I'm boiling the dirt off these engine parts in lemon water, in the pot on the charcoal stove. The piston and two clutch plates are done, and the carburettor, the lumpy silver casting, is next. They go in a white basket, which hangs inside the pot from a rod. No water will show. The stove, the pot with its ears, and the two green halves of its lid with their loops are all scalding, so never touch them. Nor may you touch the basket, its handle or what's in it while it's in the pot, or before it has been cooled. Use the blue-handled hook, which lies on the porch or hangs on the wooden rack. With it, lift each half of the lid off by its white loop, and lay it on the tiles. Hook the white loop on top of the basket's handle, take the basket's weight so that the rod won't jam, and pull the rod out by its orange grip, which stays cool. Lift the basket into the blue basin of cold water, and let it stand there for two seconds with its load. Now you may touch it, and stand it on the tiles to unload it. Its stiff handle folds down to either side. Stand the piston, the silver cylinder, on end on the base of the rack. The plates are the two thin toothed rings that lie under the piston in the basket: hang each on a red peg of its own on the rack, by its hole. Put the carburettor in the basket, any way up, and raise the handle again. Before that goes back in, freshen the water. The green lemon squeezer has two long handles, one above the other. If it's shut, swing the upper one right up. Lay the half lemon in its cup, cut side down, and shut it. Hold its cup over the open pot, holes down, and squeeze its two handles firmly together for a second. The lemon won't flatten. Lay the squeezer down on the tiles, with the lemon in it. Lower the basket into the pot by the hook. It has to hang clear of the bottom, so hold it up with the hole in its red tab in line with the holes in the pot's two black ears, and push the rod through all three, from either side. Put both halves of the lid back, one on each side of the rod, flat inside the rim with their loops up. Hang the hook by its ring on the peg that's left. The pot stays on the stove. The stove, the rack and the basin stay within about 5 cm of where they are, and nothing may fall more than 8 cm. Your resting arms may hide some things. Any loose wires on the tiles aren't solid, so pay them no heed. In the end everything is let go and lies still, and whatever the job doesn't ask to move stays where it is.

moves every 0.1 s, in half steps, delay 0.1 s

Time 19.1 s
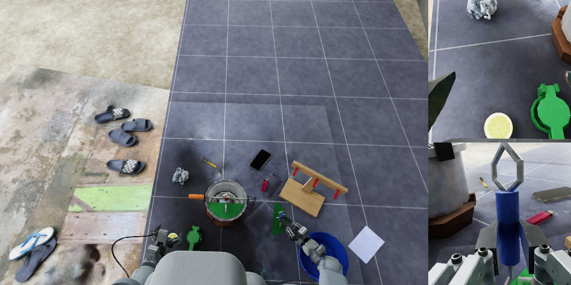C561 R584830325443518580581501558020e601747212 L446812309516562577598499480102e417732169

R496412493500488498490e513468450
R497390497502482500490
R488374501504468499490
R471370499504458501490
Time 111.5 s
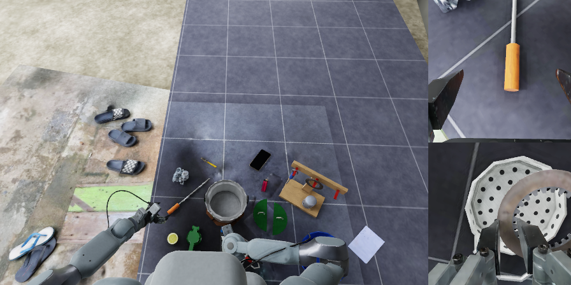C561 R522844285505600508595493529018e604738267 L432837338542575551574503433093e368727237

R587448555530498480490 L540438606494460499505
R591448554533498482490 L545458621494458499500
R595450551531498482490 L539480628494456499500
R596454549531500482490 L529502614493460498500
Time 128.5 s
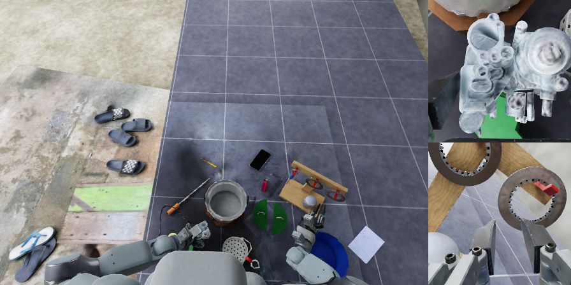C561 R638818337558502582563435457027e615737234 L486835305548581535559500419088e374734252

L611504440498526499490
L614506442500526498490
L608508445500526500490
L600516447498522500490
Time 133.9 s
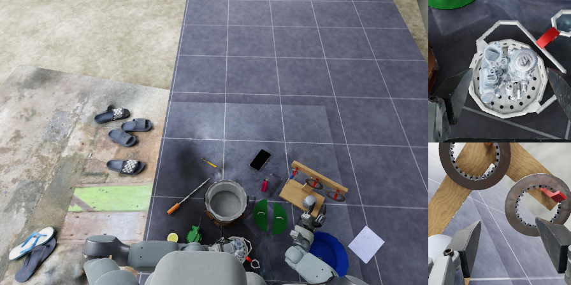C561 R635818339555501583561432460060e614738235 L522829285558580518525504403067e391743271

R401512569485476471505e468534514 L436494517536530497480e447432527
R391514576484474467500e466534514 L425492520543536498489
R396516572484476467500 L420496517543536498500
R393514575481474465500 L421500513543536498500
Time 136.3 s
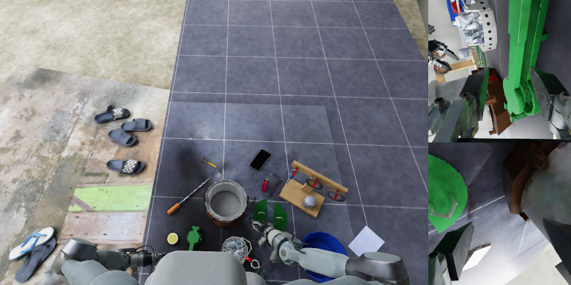C561 R551835324461569562412453496069e628709251 L456849278592535514464593506041e377732266

R503502403512452472500
R504500390514450474500
R518500376515450478500
R520500368516450482500
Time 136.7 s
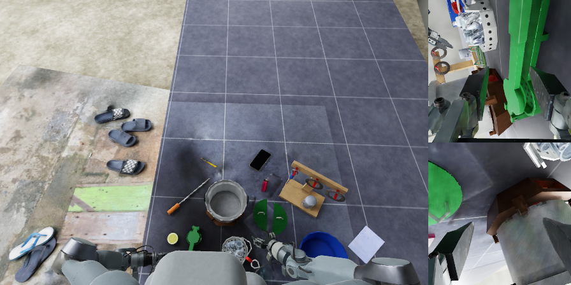C561 R550834305454571554413474459069e630704247 L456849278593535514464593506041e378732266

R517504416507472488500e508482465
R509506467499494496500e504496481
R499496506
hold
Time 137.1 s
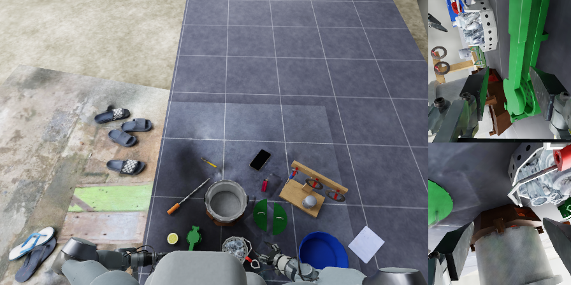C561 R552834291450572549419482443069e632700242 L456849278593535514464593506041e378732266

hold
hold
R512498446509482494500
R521496390518460488500
R533506364515460486500
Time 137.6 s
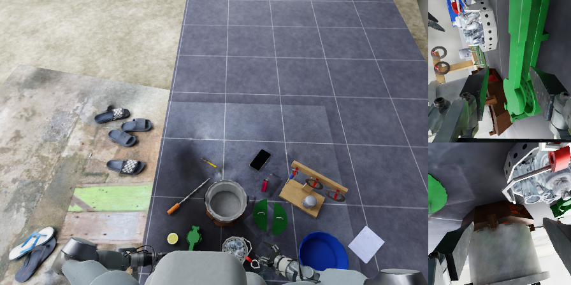C561 R552833285446570548425488434069e632699241 L456849278593535514464593506041e378732266

R532506383514466488500
R522504421508476492500
R517504449505486495500
R507502480504494499500
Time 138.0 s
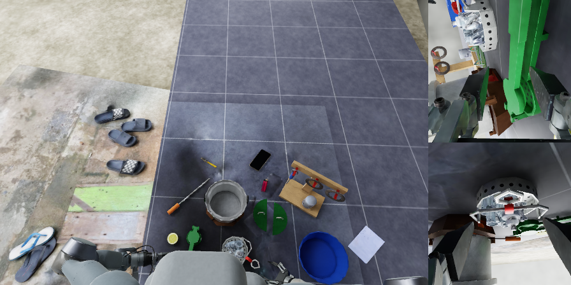C561 R556833265441570542441499419069e633696237 L456849278593535514464593506041e378732266

R504504489
R501502496e500500492
Re500498492
hold
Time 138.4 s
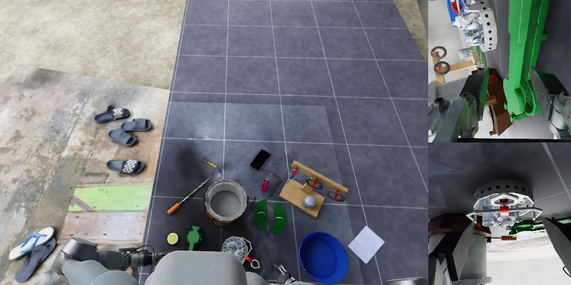C561 R556833263441569541443500418069e633696237 L456849278593535514464593506041e378732266

hold
hold
R495510505
R486520512
R469540526
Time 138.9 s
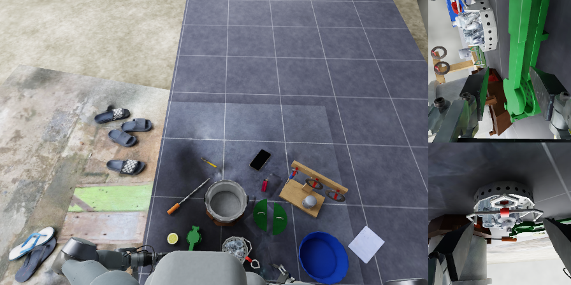C561 R556834263441569541443500418069e633698237 L456849278593535514464593506041e378732266

R459556535500500498500
R457556535
R463548534
R479534524
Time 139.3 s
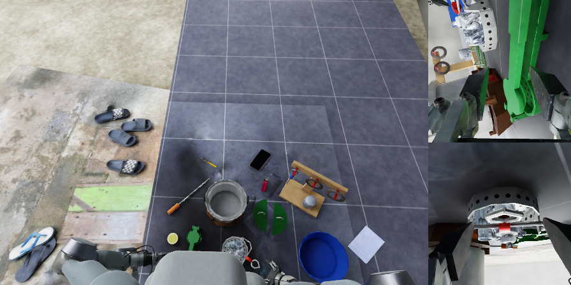C561 R548844269441570541443499418069e630708242 L456849278593535514464593506041e378732266

R487520515
R498510507500502500460
R497502505500502500460
R500500502500500500460
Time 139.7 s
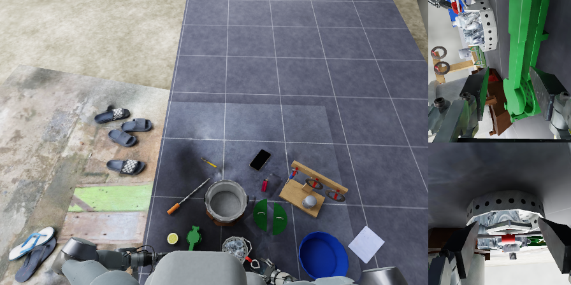C561 R546848271442570541443500418050e628712244 L456849278593535514464593506041e378732266

R499500502500500500460
R499500502500500500460
R498500500500500500460
R499500502500500500460
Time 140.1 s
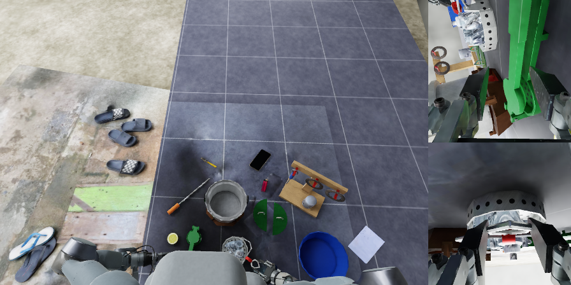C561 R546848271442570541442500418040e628712244 L456849278593535514464593506041e378732266

R497492503
R495484503500500502490
R490466509
R483450514503500505490
R472440519500500502490e514462480
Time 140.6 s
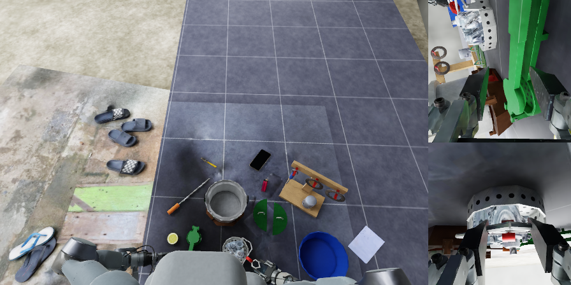C561 R546845271442570541443500418041e629709243 L456849278593535514464593506041e378732266

R468438522497500497490e514458480
R463440525491502490490
R460448524486500483490
R459454526482500478490
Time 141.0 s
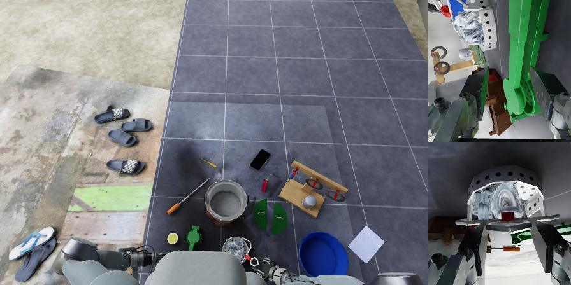C561 R543836273448578536442500418040e632702240 L456849278593535514464593506041e378732266

R459458526482500476490
R459462526481500474490
R461466526481498474490
R461468526481498474490
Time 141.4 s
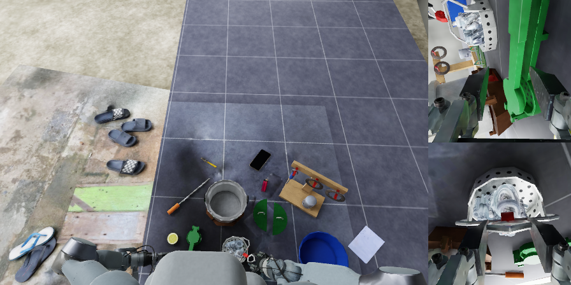C561 R539831276467592523441499419040e631702244 L456849278593535514464593506041e378732266

R461472526481498474490
R466478522487498479490
R472484519490498486490
R477488516491498488490
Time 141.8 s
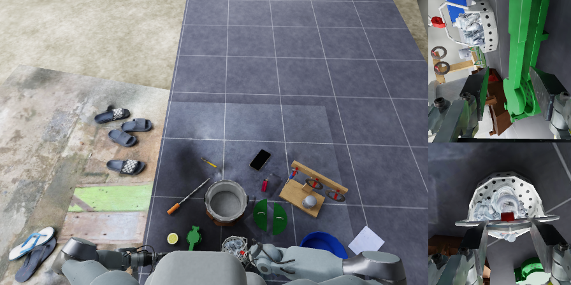C561 R535828279485598510441499419040e626712255 L456849278593535514464593506041e378732266

R481490517490496486490e455486622
R486492518492498483490
R485492516492498485490
R487494515490498486490e442482594
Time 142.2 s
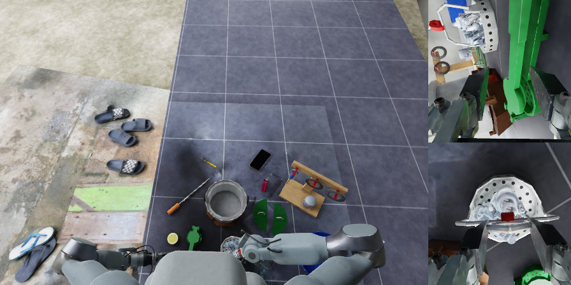C561 R531826281495600502441499419040e617711276 L456849278593535514464593506041e378732266

R487494515490498484490e436478593
R484494518486498477490
R478496522481498472490
R477498526480498470490e359450622
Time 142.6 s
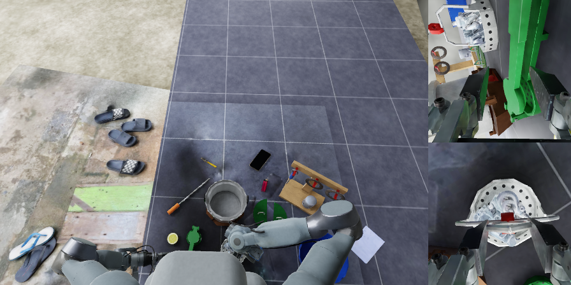C561 R528825282509599491441498419040e602708295 L456849278593535514464593506041e378732266

R480498527482498469490e343434610
R489500521489498478490
R496502519492500485490
R503502512498500492525e456474521
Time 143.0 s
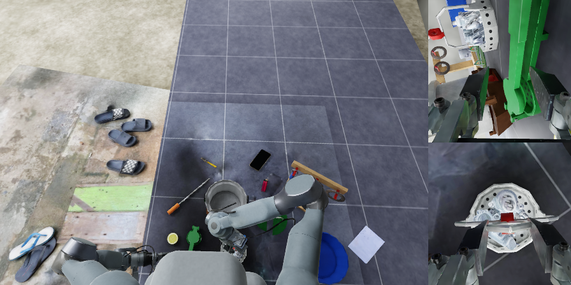C561 R524825285525595480442498419040e578699313 L456849278593535514464593506041e378732266

R506504509501500496525
R508502506501500498522
R503500505502500500507
hold
